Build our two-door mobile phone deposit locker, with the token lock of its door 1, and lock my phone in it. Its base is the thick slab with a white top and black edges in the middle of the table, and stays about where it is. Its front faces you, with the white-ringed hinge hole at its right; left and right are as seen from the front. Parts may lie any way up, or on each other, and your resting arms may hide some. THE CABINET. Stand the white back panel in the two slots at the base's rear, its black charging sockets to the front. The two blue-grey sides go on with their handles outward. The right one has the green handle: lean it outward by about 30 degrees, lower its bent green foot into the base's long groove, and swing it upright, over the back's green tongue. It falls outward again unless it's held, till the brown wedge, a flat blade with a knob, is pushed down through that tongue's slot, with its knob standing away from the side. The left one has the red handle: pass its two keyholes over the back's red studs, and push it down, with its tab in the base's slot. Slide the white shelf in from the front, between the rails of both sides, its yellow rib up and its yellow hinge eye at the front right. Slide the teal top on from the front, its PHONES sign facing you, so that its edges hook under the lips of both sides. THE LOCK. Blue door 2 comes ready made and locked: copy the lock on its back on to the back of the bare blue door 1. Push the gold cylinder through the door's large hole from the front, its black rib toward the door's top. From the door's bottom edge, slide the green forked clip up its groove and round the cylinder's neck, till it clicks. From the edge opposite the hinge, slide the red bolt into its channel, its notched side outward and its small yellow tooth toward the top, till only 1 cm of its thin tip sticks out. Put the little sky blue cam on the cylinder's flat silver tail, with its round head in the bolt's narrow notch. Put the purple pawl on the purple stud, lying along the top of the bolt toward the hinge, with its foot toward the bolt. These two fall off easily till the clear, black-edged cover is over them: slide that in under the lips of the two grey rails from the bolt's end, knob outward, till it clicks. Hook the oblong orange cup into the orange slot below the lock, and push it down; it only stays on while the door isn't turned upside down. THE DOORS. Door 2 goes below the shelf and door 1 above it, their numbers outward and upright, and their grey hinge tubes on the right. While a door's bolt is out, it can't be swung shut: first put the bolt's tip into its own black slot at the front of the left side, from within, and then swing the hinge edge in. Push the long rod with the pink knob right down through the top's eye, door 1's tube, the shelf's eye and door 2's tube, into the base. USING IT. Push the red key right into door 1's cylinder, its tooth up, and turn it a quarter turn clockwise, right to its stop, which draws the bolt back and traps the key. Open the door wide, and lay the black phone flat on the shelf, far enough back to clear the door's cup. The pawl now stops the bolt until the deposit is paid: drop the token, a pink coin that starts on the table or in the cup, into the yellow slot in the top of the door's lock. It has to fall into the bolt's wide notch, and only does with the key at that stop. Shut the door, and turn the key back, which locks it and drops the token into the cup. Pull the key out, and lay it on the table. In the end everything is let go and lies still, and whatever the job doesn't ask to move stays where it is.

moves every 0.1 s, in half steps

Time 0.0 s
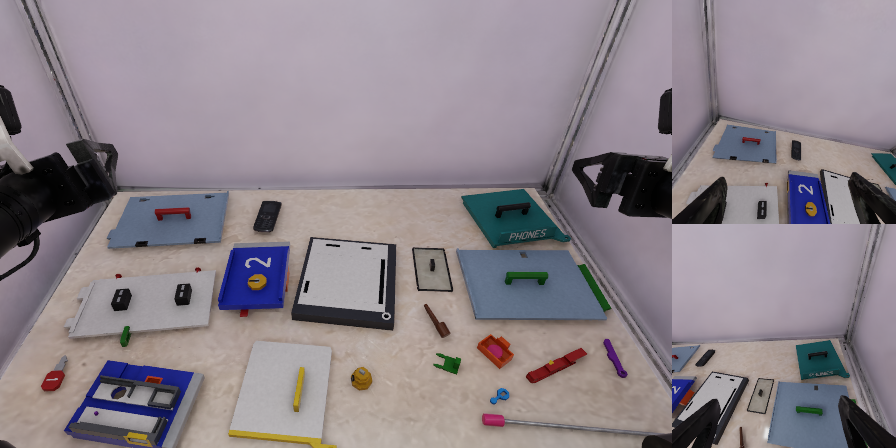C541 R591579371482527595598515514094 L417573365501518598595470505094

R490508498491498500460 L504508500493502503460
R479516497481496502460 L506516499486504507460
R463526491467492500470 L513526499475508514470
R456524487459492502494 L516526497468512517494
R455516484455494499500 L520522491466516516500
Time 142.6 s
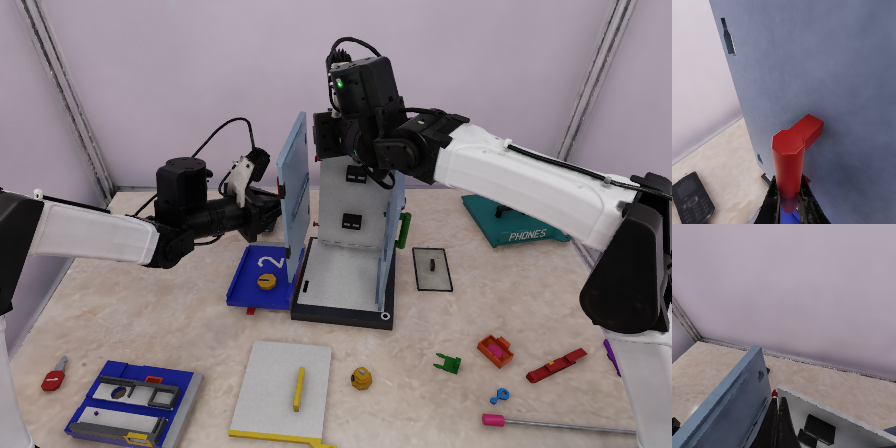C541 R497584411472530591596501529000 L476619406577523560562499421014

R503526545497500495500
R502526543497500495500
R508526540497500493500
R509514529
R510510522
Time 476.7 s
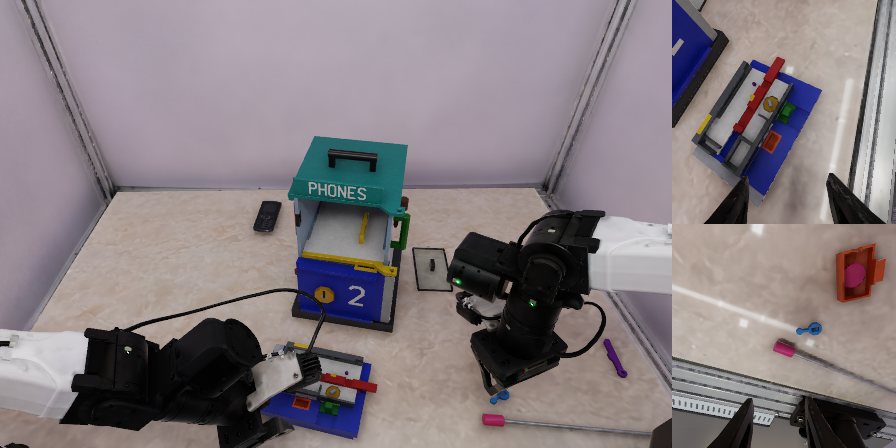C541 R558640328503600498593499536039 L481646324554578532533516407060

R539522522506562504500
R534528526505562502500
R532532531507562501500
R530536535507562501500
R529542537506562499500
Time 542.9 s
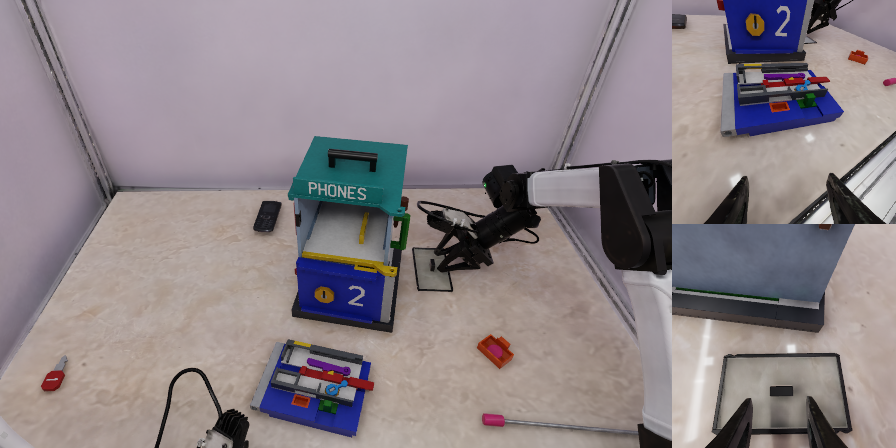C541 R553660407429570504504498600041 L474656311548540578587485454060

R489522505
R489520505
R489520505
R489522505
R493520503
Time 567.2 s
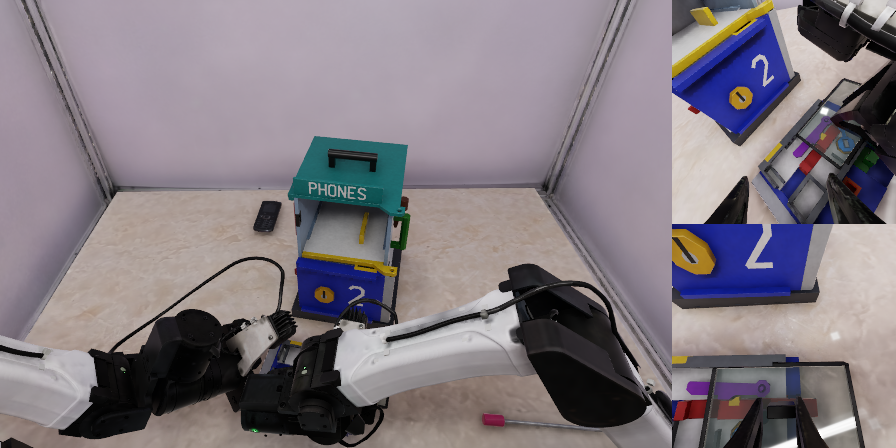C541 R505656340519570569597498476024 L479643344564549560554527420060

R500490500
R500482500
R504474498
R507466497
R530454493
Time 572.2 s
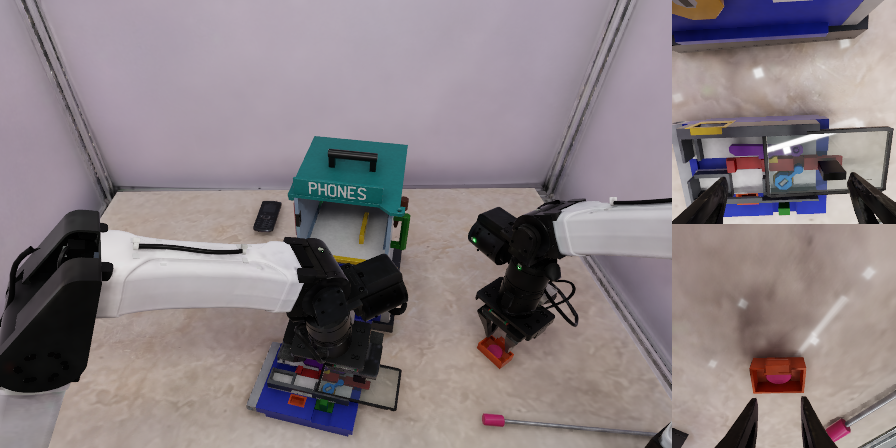C541 R569656356501600499558498419032 L498650344505597524597501478093

hold
hold
hold
hold
hold
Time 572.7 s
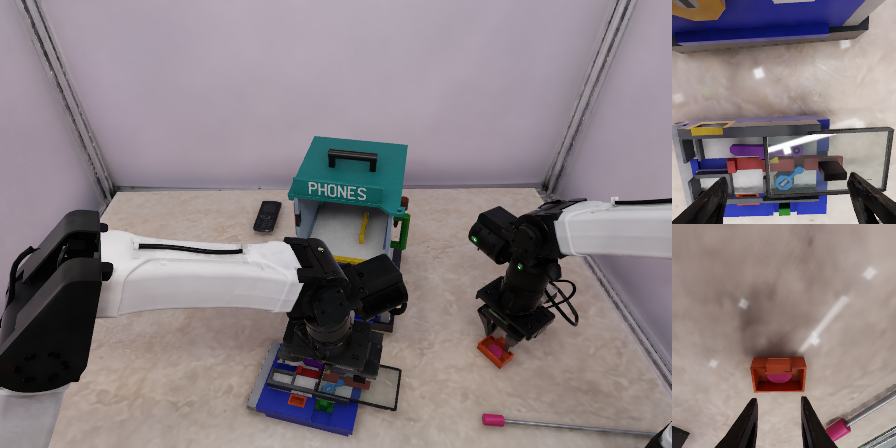C541 R568656356501600499558499419032 L498651344504597524597501478093

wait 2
L508506494
L522508490
L522516490
L523524492
L516520501
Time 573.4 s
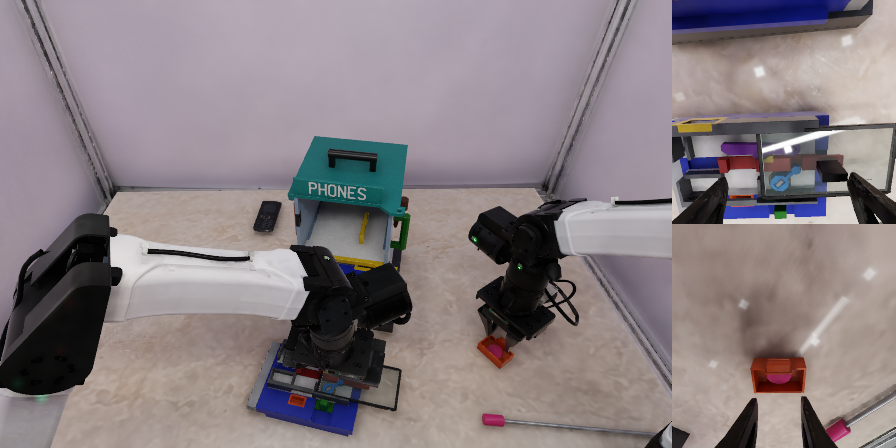C541 R569655356501600499558499419032 L499653342503597523597502477093

L508524507
L498520510
L489514510
L492506511
L492498511
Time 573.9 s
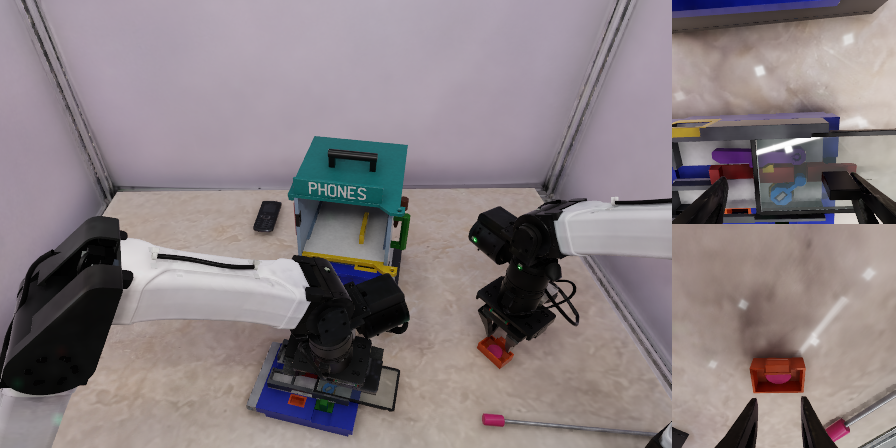C541 R569655356501600499558499419032 L498657342503597523597502477093

L488492512
L486492513
L480492514
L476490516
L474490515
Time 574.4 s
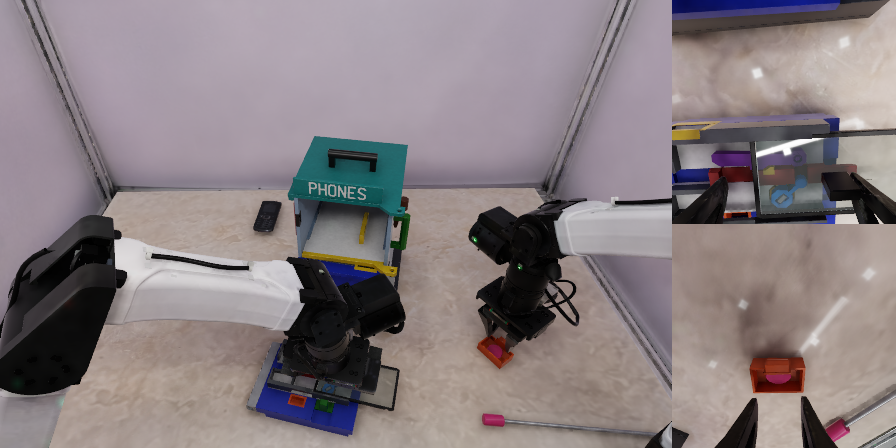C541 R569655356501600499558499419032 L497657342505597524597500477093

L475490514
L478490510
L483490510
L483490510
L482490508
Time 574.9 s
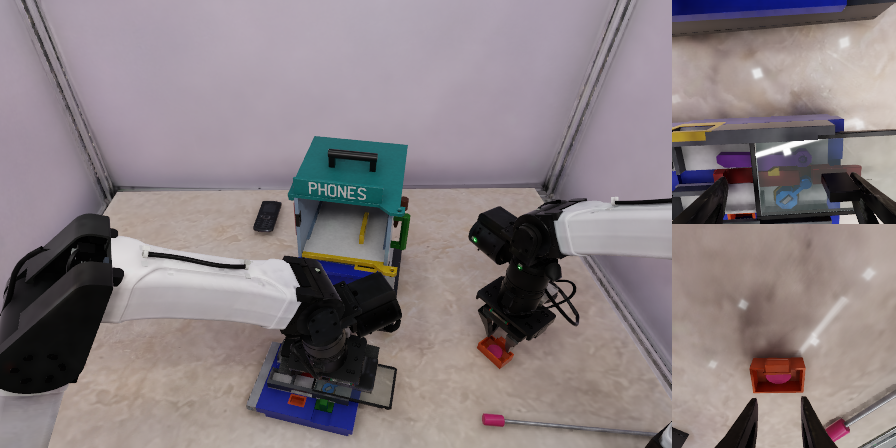C541 R569655356501600499558499419032 L497657343505597524597500477093

L482490508
L484490508
L489492505
L497492499
L503492496
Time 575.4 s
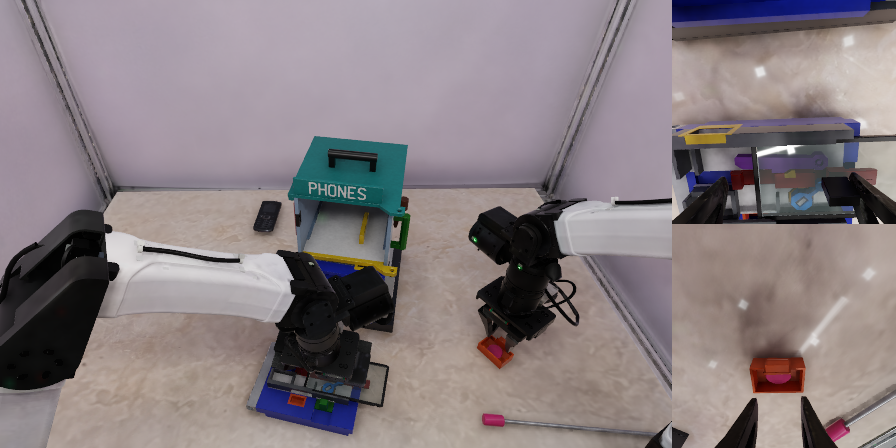C541 R569655356501600499558499419032 L494657344503597523598502478093

L505492497
L507494497
L507496497
L508498498
L506498499
L505498502
L505498502
L505498502
L505498502
L504498500
L504498500
L505498502
L504498500
L504498500
L493498503
L481498507
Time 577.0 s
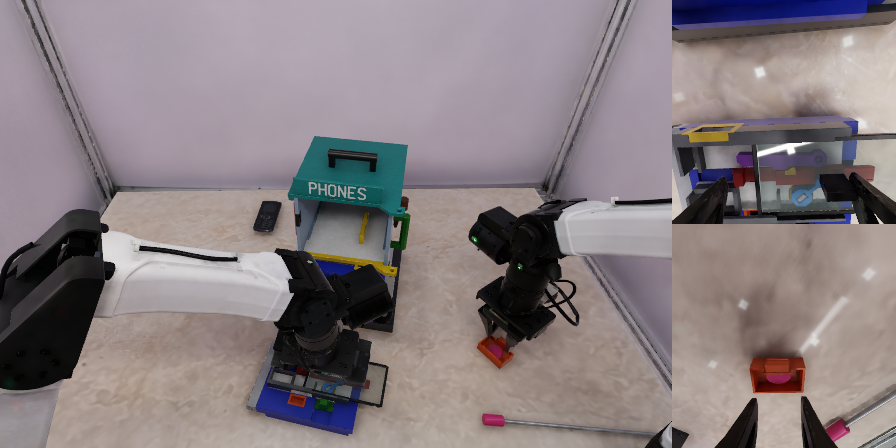C541 R569655356501600499558499419032 L494656344504597524597501478093

L469500510
L461502507
L459506512
L461508512
L467510509
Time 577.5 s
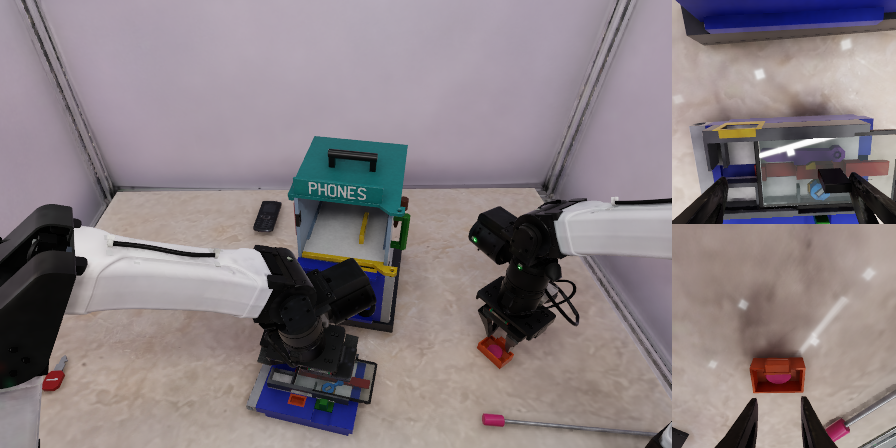C541 R569655356501600499558499419032 L489655345505597525598500478093

L476510505
L478510504
L476510505
L471510505
L469510505
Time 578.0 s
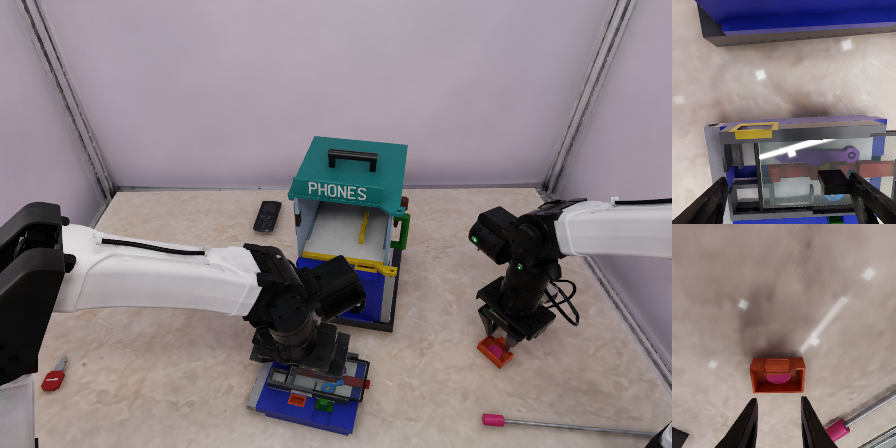C541 R569655356501600499558499419032 L486654347505597525597500478093

L477510502
L485510501
L488512499
L490512498
L490512498
L490512498
L490510498
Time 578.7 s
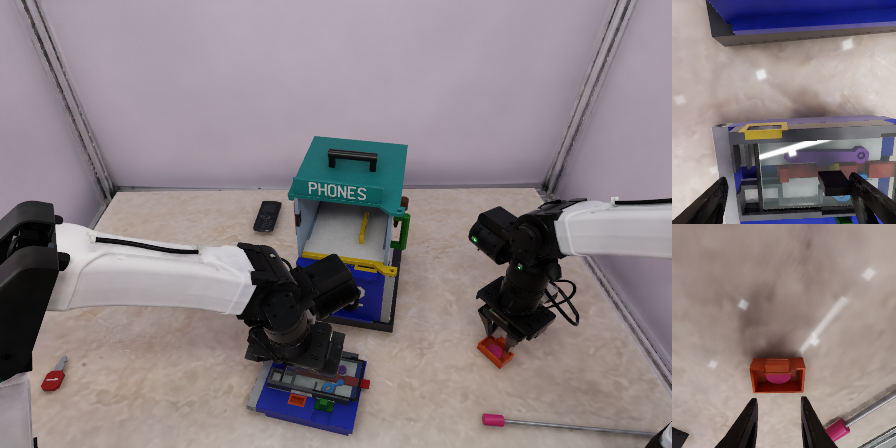C541 R569655356501600499558499419032 L484655347505597525597500477093

L493508499
L495504498
hold
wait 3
L500506500499500498500
L499510503497500495500
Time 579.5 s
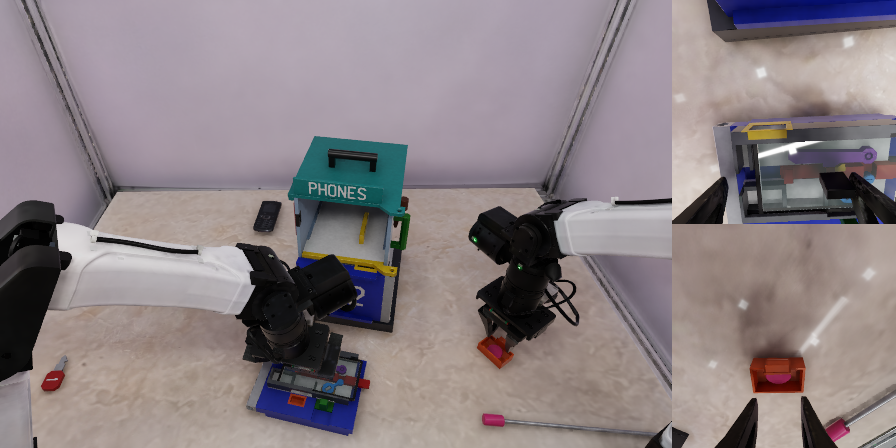C541 R569655356501600499558499419032 L483656347505597523597500477093

L500512504498498492500
L503510507499498487500
L506504508502498490500
L504504509501500493500
L504502509
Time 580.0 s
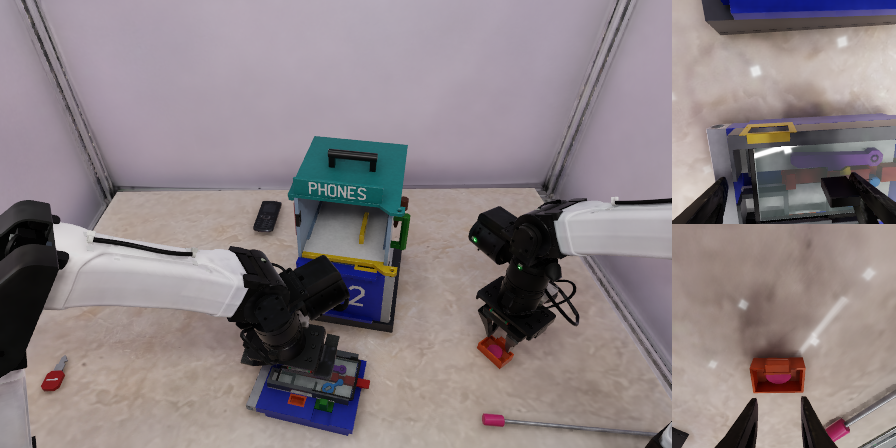C541 R569655356501600499558499419032 L483658347509597522597496478093

L503502507
L503500505
L502500504
L504500503
hold
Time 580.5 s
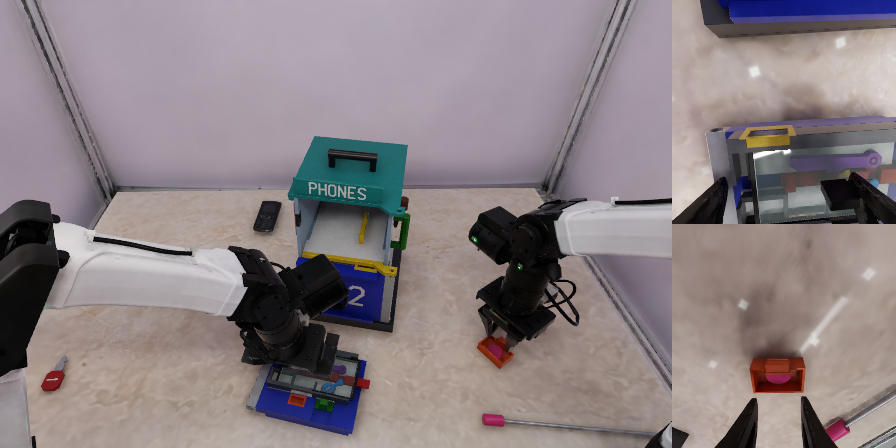C541 R569655356501600499558499419032 L483658347510597522597495478093

hold
L501500502502498499495
L501500502502498499495
L501500502500498500494
L498500501501498502494
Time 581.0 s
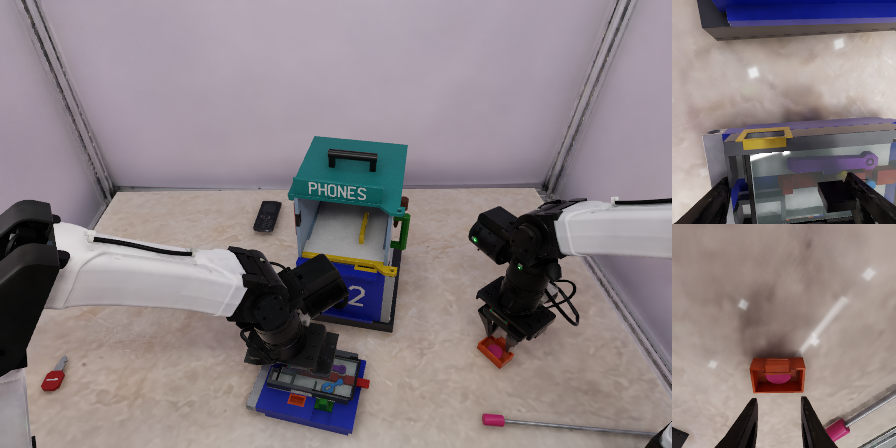C541 R569655356501600499558499419032 L483658347511597522597494478087

L497500499501498502494
L497500499501500502494
L497500499501500502494
L499500498501500502494
L499502498498500501494
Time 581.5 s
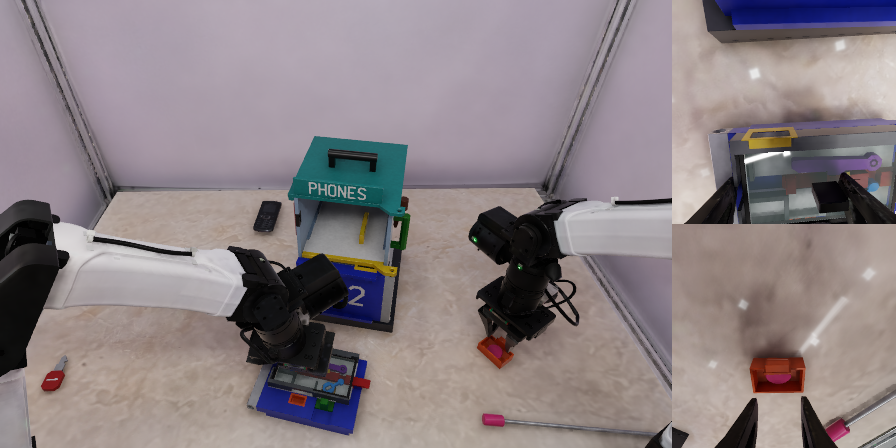C541 R569655356501600499558499419032 L483658348510597523597495478078

L501502497498500501494
L501502497498500501494
L501502497498500501495
L501502497498500501495
L501502497498500501507
hold
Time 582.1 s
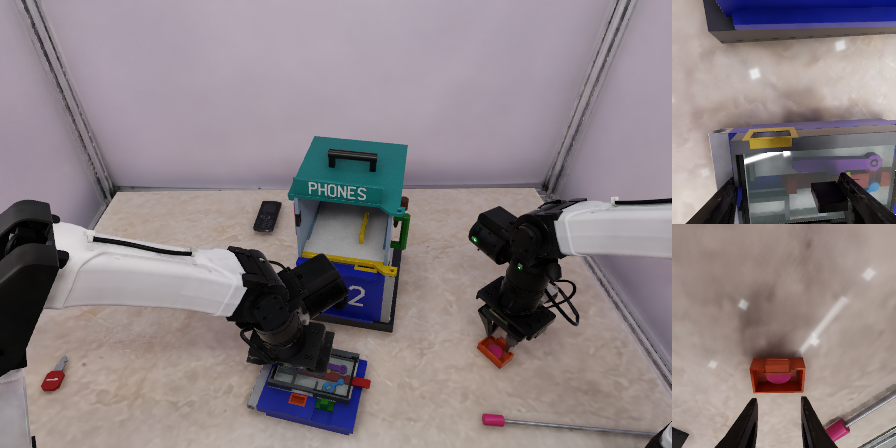C541 R569655356501600499558499419032 L483658348510597523597495478077

hold
hold
L499502498498500501514
L499502498498500501510
L499502498500500500507
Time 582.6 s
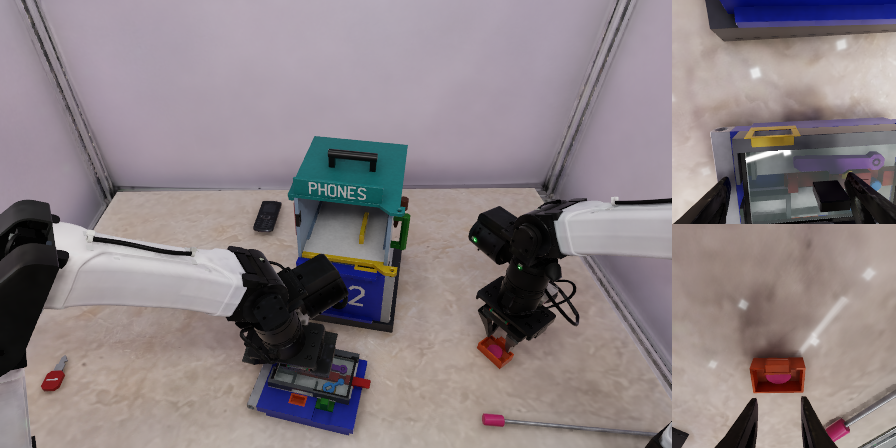C541 R569655356501600499558499419032 L483658348510597523598495478088

L504500498
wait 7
R500510500 L501494502
R497522499 L501486502
R497528499500502500500 L501478502
R497536499 L501470502
R501538493 L501458502
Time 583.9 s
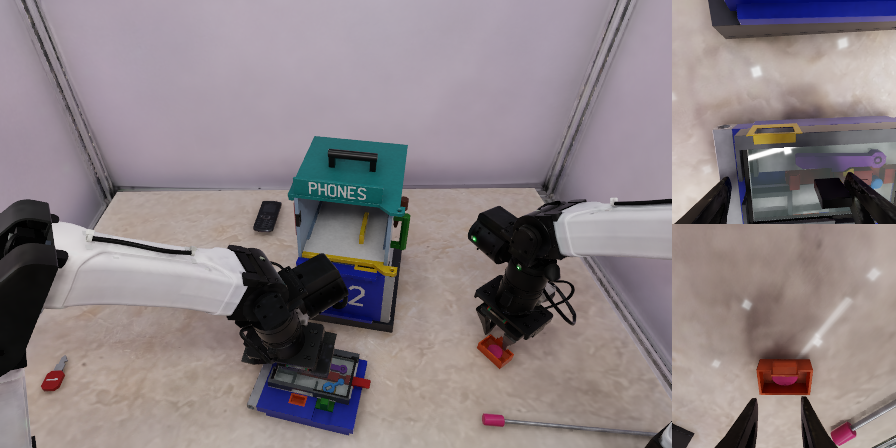C541 R568656357500600501558501419032 L482657347508597522598496478088

R504538489 L504450505
R504532489 L504446505
R502528490 L504448503
R504526489 L501450502
R506524489 L501450502
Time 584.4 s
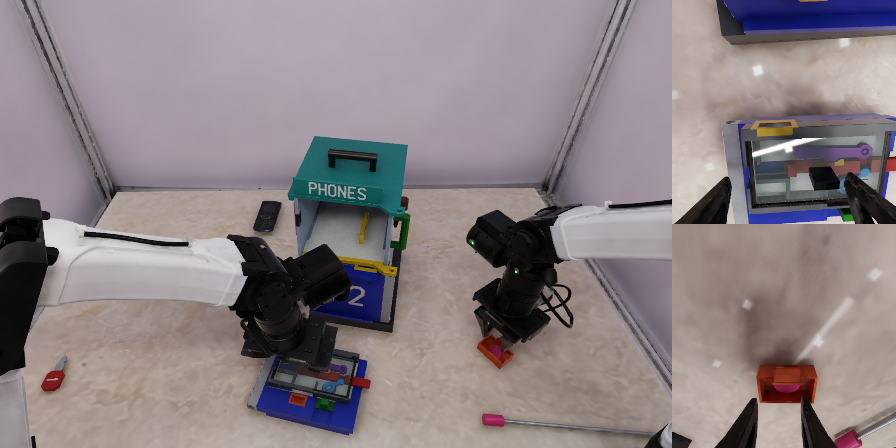C541 R568658358500600502558501419032 L482653347507597521598497479088

R505522487495502498500 L502448504502500495500
R505522487495502498500 L504448505504500494500
R505522487494502496500 L504450503504500494500
R506520489495502498500 L504458500504502494500
R501512493 L503462501504502494500
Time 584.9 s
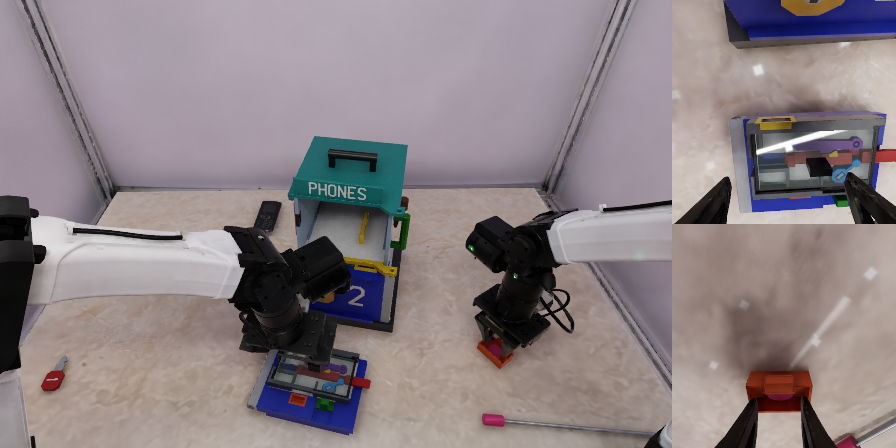C541 R569661356501600499558499418032 L482650347507597521598498479088

R501504497 L504466503504500494500
L504468505504500494500
L506468504504500494500
L507468506503500492500
L506470504503500492500
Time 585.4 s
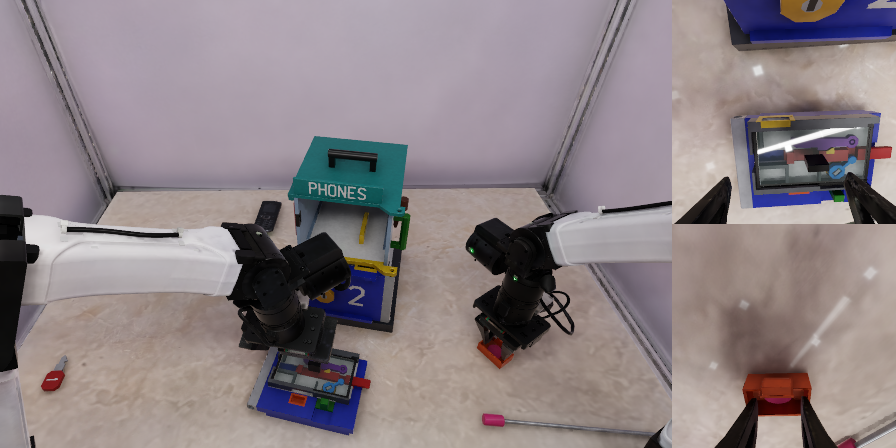C541 R569661356501600499558499418032 L482648348508597522598497479088

L504480503502500495500
L502492499
hold
L499508498
L500508500
L500506500
L500506500
L500506500
L500506500
L500506500
L500506500
R500502500 L500506500
R497508499 L500506500
R497512499 L500506500
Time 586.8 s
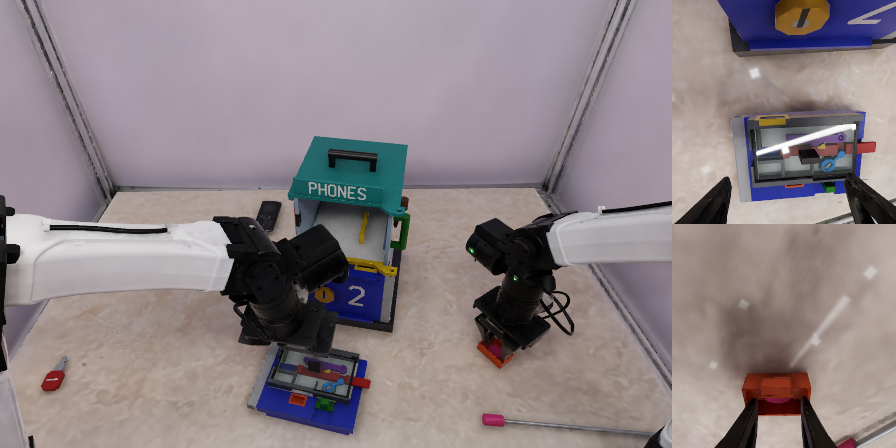C541 R569661356501600499558499418032 L483645348510597523597495478088

R498516501 L500506500
R496518502 L500504500
R496520502
R496518502
R496516502
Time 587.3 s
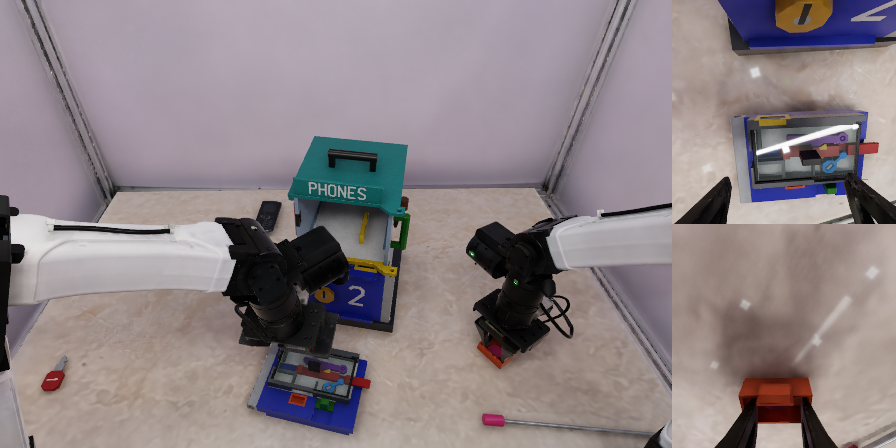C541 R569663356500600500558500418032 L483646348510597522598495478088

R496514502
R496512502
R498512501
R497512499
R497510499
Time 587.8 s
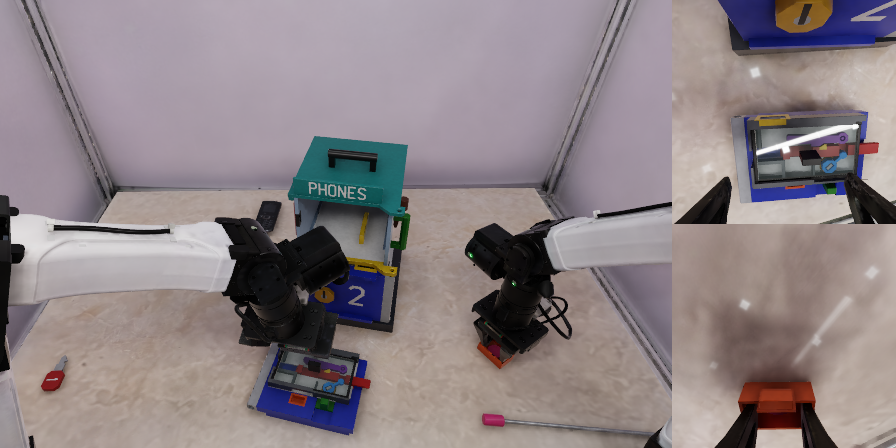C541 R568664356500600499558499418032 L483646348510597522598495478088

R498506501
hold
hold
R498502501500500500495
R498500501500500500495
R498500501500500500492
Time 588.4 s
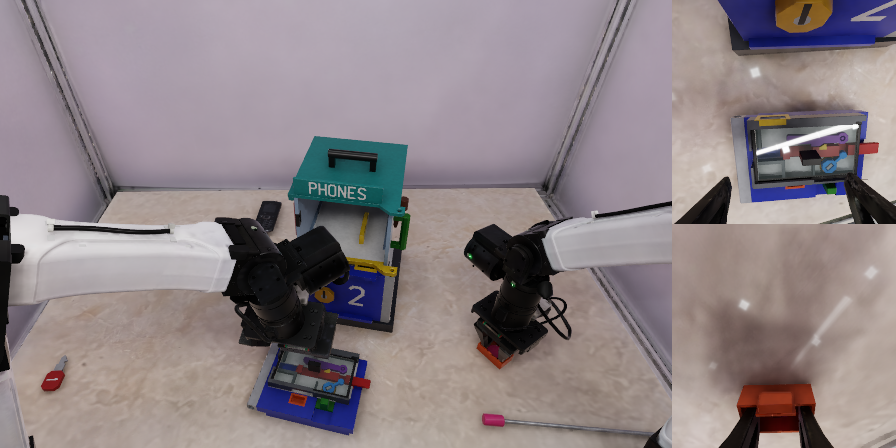C541 R568664356501600499558499418027 L483646348510597522598495478088

R498500501500500500492
R498500501500500500492
R498500501500500500492
R498500501500500500495
R498500501500500500495
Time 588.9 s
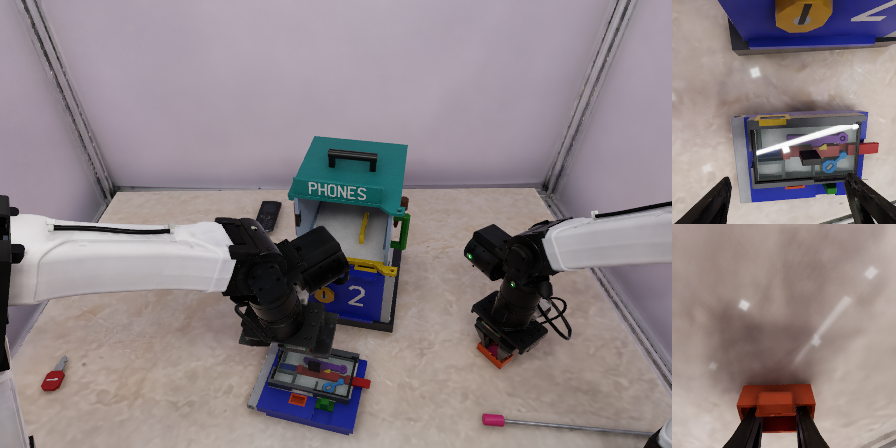C541 R568664356501600499557499418025 L483646348510597522598495478088

R498500501500500500506
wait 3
R498492501
R500484500
R500478500
R500470500
R500456500
R499444503
R520442515
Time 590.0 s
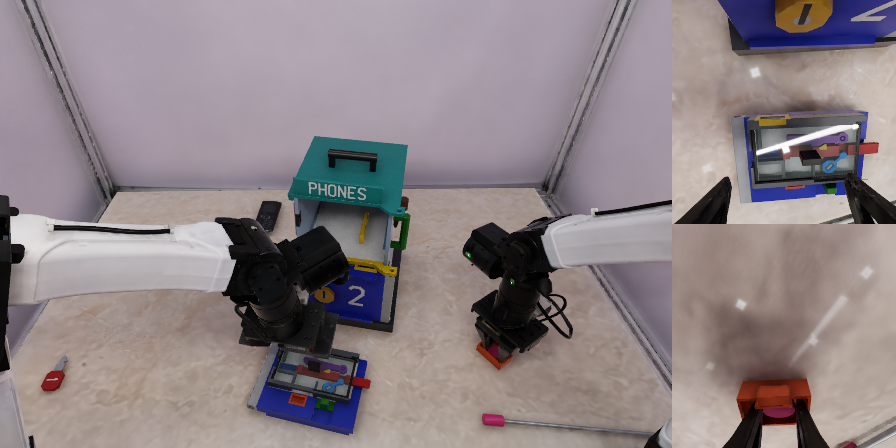C541 R568663355502600497558497418025 L483646348510597522598495478088

R543444522
R570456531
R583466536
R564470532507494501500
R552474526507492501500
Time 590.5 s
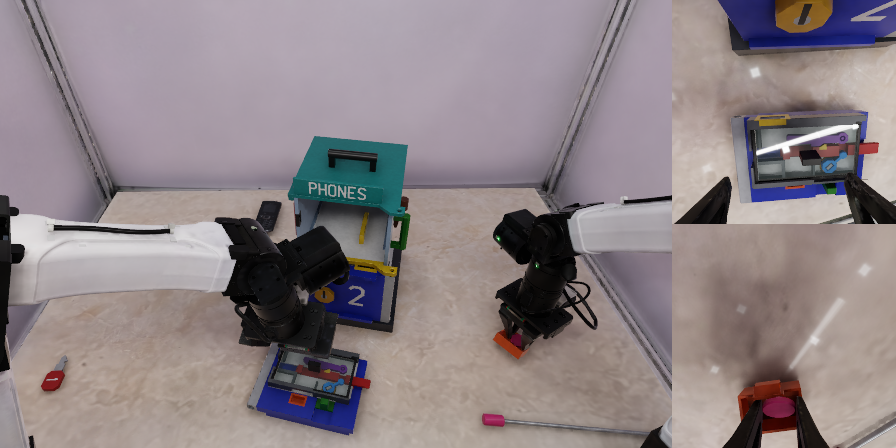C541 R579661359501600496554496416025 L483646348510597522598495478088

R544476523507490501500
R545478525507492501500
R537478522507494501500
R526486519507492501500
R517494517507492501500
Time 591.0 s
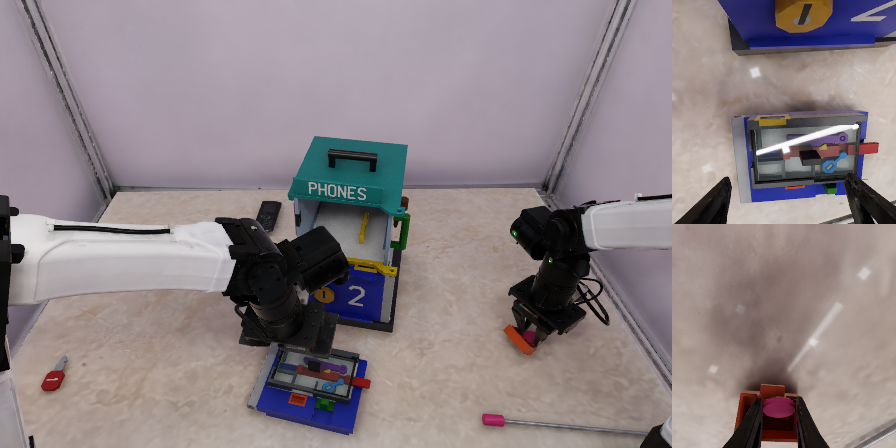C541 R585661361501600497556497417025 L483646348510597522598495478088

R516498515507494501500
R515498513504496500500
R512504507
R512510501
R512512501
